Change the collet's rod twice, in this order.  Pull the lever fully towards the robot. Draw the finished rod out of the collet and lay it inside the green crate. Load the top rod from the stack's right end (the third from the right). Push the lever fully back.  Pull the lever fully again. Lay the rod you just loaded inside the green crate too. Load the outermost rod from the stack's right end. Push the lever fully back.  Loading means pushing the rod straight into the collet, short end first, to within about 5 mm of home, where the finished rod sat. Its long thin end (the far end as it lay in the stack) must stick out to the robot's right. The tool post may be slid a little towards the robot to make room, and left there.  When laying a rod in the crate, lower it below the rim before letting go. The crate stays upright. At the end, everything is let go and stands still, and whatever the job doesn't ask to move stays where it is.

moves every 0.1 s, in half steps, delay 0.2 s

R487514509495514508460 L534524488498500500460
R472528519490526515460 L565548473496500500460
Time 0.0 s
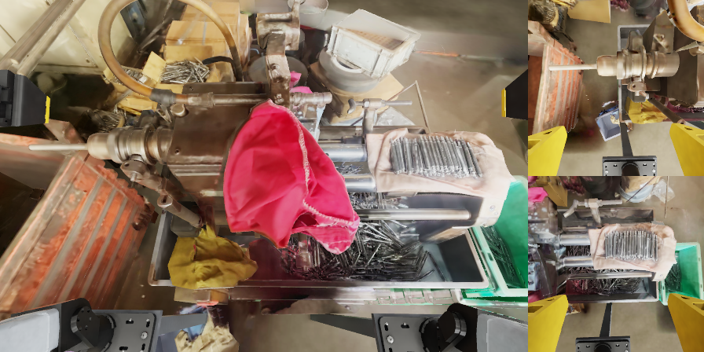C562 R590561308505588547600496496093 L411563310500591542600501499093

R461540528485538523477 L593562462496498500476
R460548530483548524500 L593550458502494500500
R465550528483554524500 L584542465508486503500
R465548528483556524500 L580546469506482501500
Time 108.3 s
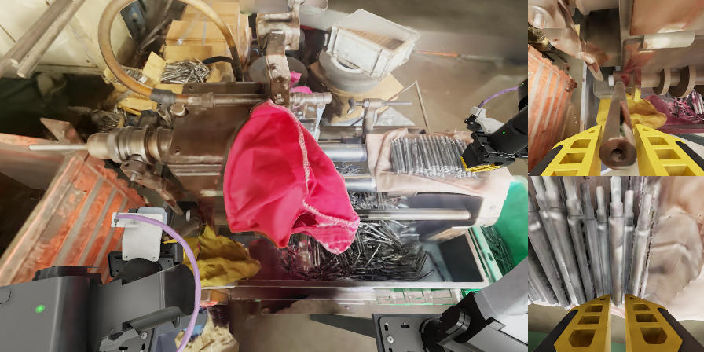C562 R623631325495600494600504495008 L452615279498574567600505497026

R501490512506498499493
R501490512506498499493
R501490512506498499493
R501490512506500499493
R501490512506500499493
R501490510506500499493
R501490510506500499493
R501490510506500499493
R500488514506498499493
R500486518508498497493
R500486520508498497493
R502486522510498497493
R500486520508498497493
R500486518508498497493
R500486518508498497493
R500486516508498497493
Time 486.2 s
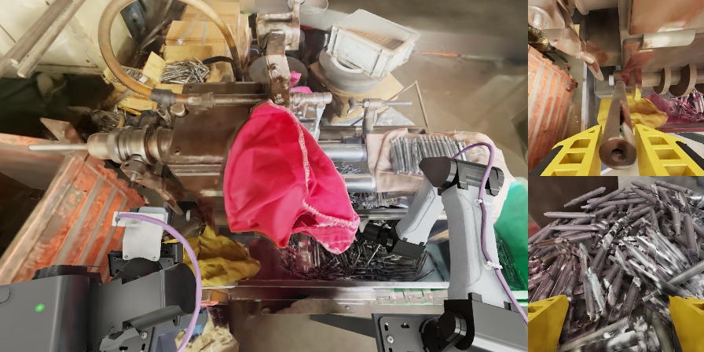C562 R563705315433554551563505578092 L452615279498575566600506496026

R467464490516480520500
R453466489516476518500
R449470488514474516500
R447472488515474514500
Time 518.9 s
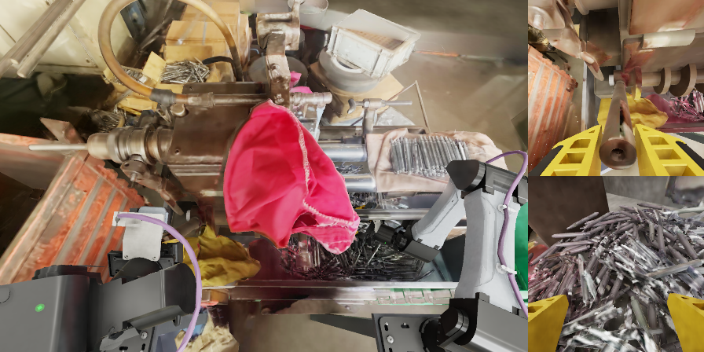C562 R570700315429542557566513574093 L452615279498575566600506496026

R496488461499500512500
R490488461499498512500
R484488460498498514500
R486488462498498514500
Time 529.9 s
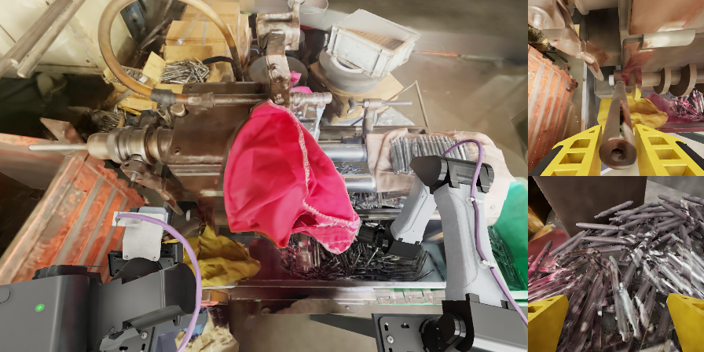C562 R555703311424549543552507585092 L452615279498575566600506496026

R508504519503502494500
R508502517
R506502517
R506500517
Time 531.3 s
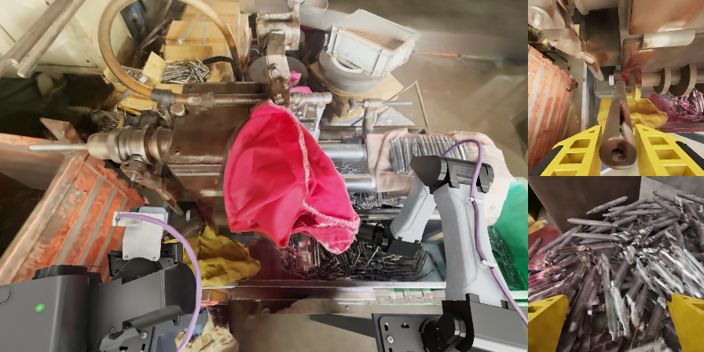C562 R556704313426551544554504584092 L452615279498575566600506496026

hold
R502498504
R502498504
R502498504
R502498504
hold
R504500500
R506500499498502502500
R506502499
R508502499496502502500
R510502497496504502500
R514502498496506502500
R518502500496506502500
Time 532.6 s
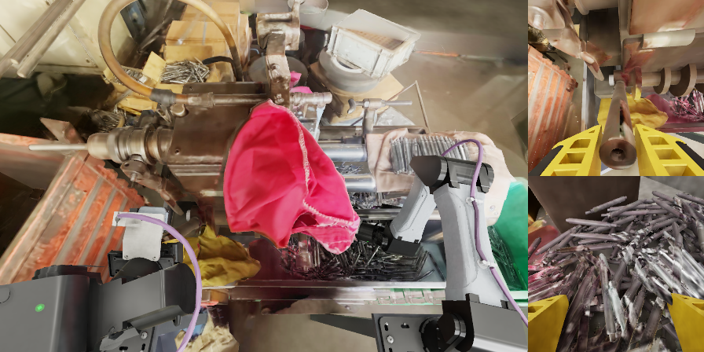C562 R556704313426551544554505584092 L452615279498575566600506496026

R520500504498506502500
R522500504498508502500
R522500504498508500500
R521500506500508500500
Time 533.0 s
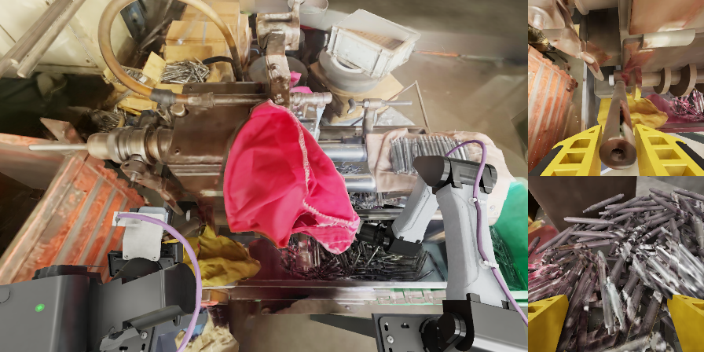C562 R558704313427552545556507583092 L452615279498575566600506496026

R521500506498508500500
R523502507498508500500
R525502507498508500500
R525502507498508500500
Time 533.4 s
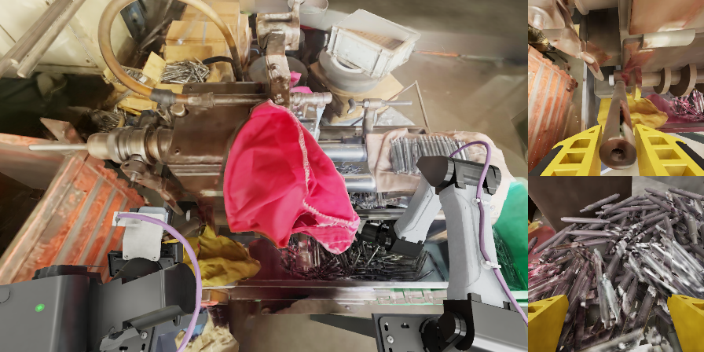C562 R559704313428551546557507582092 L452615279498575566600506496026

R527502507498510500500
R527504509498510498500
R525502509498508498500
R521502506500508498500
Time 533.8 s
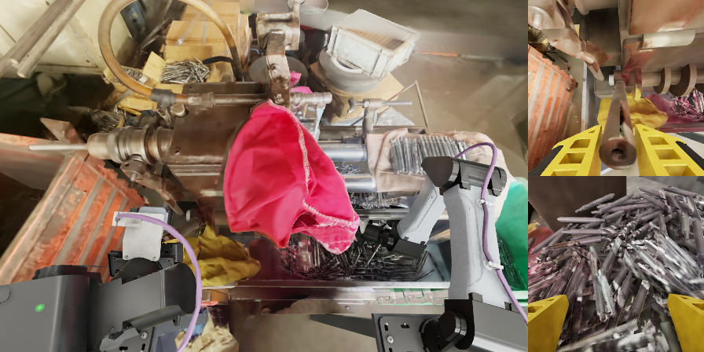C562 R562705313429552548560508580092 L452615279498575566600506496026

R521500506500508500500
R523500507500508500500
R523500507500508500500
R520500504500506500500
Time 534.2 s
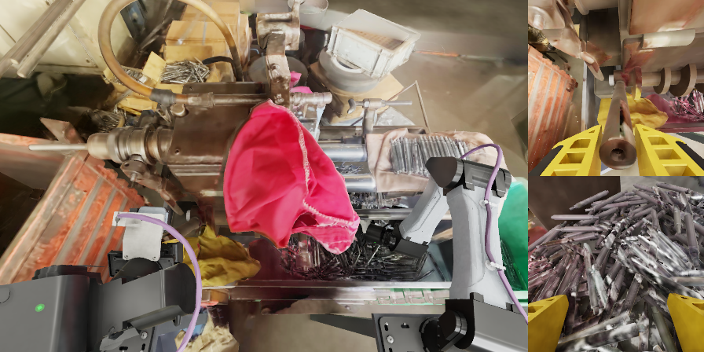C562 R563705314430552549562508578092 L452615279498575566600506496026

R514500504
R510500501
R508500503
R508500503
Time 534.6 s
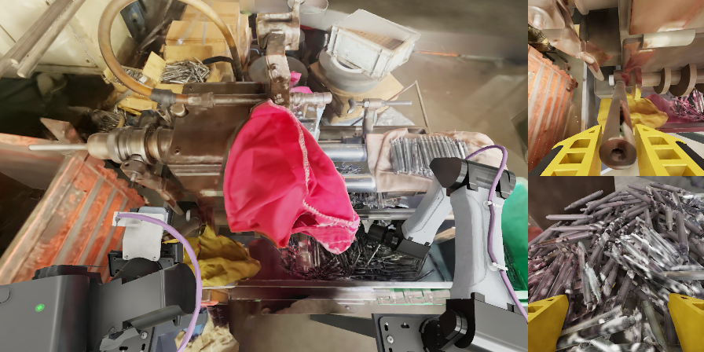C562 R565705315431552551563508577092 L452615279498575566600506496026

R508500503
R508500503
R508500501
R508500501
R504500500
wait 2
R502504498496502498500
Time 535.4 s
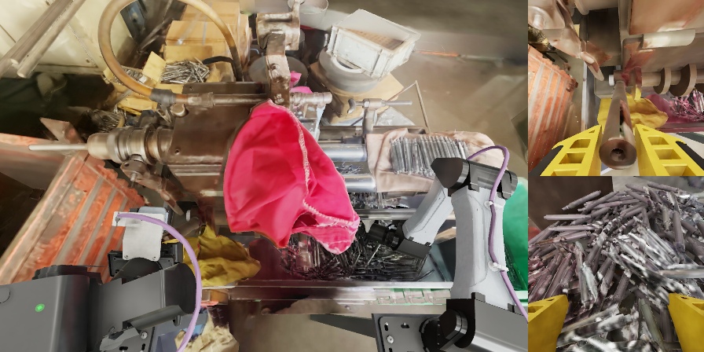C562 R566705315432552551564508577092 L452615279498575566600506496026

R504508496494504497500
R504510496492504495500
R507514495491504493500
R507514495491504493500
R506514497491506493500
R506514497491506493500
R508514497491506493500
R510512497493506493500
R508512497492506495500
R508512497492504495500
R508512499493504493500
R506514497491504493500
R507514495491504493500
R507514495491504493500
R509514495491506493500
R507514495491506493500
R498498496498498502500
R491482495505492511500
R485466494512488517500
R475450489517482526500
R478454496518484522500
R484460500516488518500
R489468505513492511500
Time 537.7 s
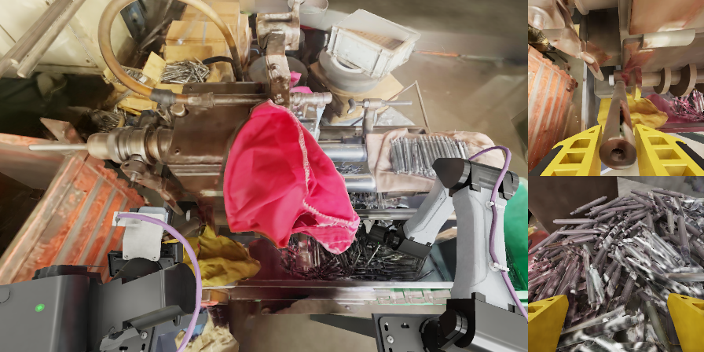C562 R564703314427546550560510579092 L452615279498575566600506496026

R493474505511494509500
R495476506509494507500
R496478504509494507500
R495478506509494507500
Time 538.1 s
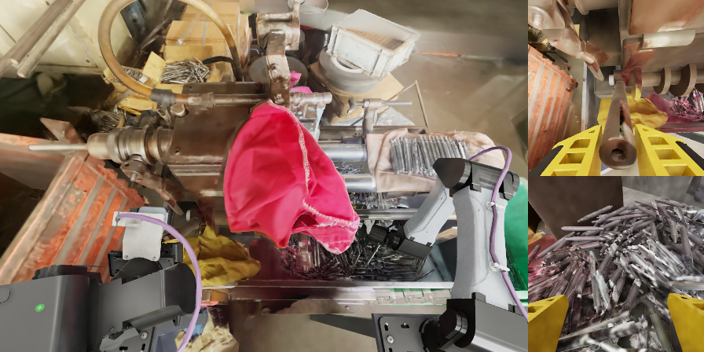C562 R564702313425544550559510580092 L452615279498575566600506496026

R495478506509494507500
R495478506509496507500
R495478506509496507500
R497478508509496507500
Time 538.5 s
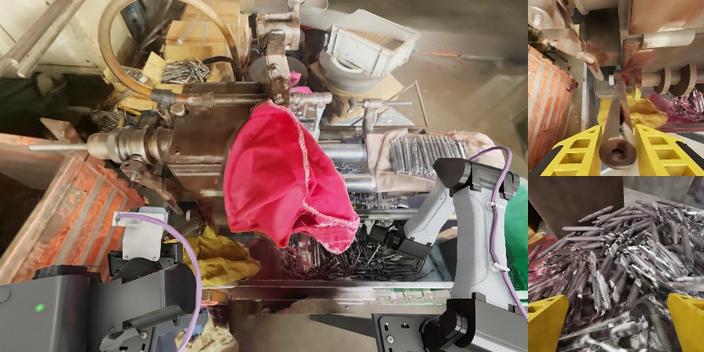C562 R564702313425544549559510580092 L452615279498575566600506496026

R495478506507496507500
R495478506507496507500
R495478506507496507500
R484478502507492507500
R472478501508488505500
R472480501508488505500
R468482498508488503500
R472484499506488501500
R472484499506490499500
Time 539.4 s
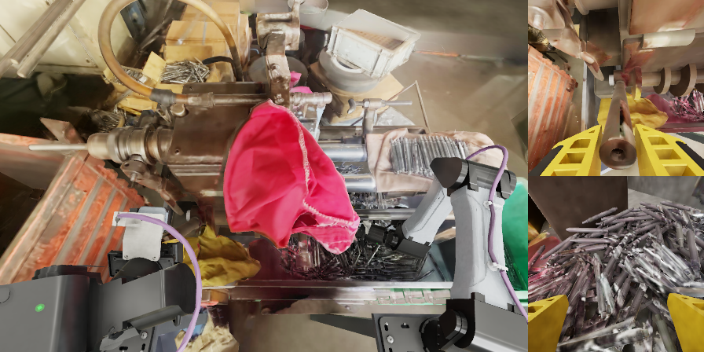C562 R561701313423543547556510582092 L452615279498575566600506496026

R474486499506490499500
R481492504505494494500
R491498511505498489500
R496500514506500487500
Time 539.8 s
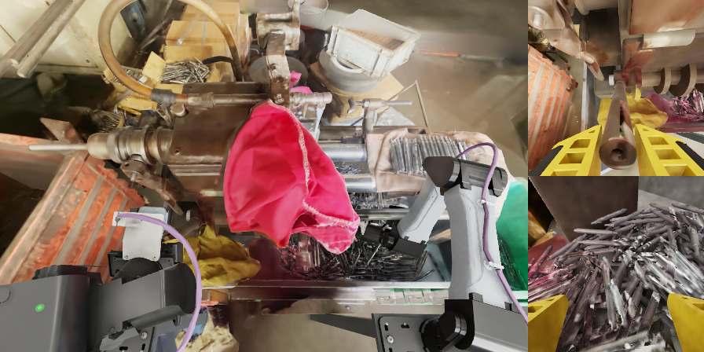C562 R557701312421543543552509585092 L452615279498575566600506496026

R501500512505502489500
R501496512505500492500
R501494510505500494500
R499492510505500494500
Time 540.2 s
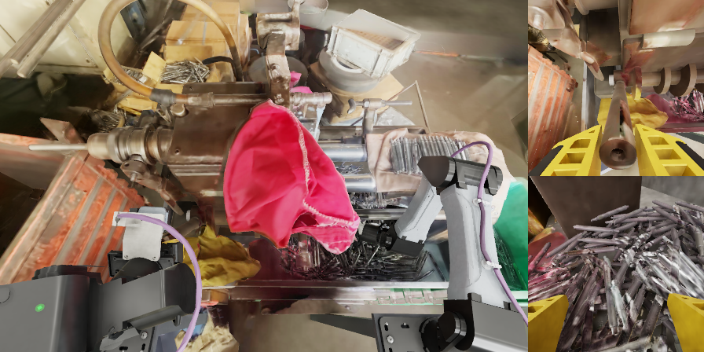C562 R557702312422546543552507585092 L452615279498575566600506496026

R499492510505500494500
R499492510504500496500
R499492510
R499492510
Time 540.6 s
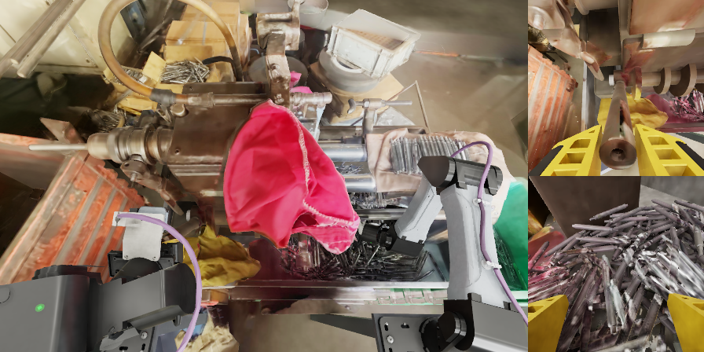C562 R557702312423546544552507585092 L452615279498575566600506496026

R499492510
R499492510
R499492510
R499492510
R499492508
R495490511509498495500
R492486515513496495500
R492488515511498493500
R492492515509500493500
R496498514503502492500
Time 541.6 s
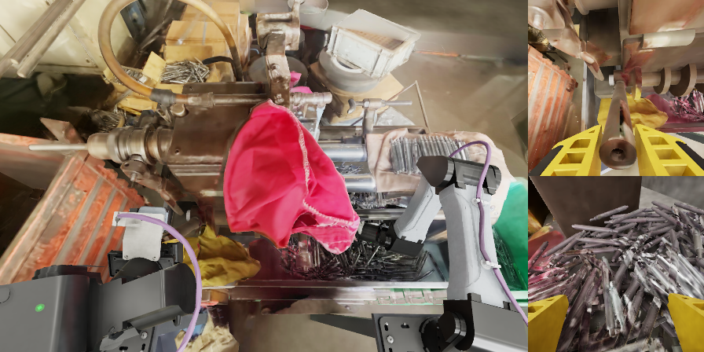C562 R557702313423546544551504586092 L452615279498575566600506496026

R501504510499506492500
R505508509495508491500
R505510509493508491500
R503508506495506493500
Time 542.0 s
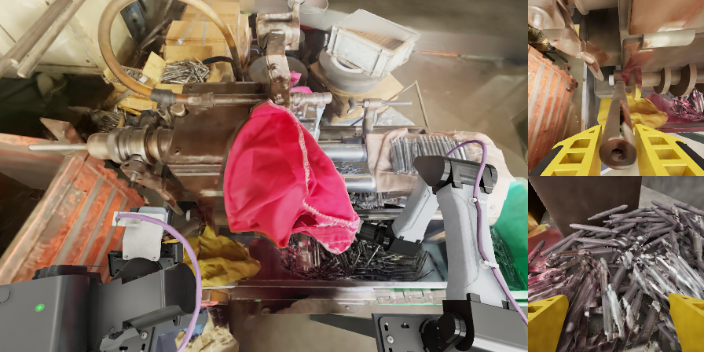C562 R556703314425548545553503585092 L452615279498575566600506496026

R502504504497504494500
R500500504
R500500504
R498498504
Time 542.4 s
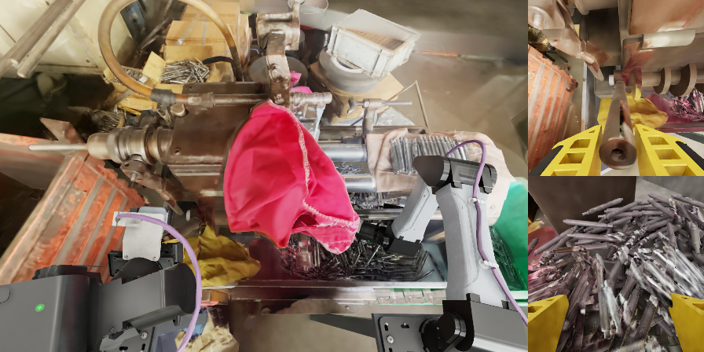C562 R557704314427551545555504584092 L452615279498575566600506496026

R498498504
R500498504
R500498504
R500498504
R498498504
R500498504
R500498504
R500498504
R500498504
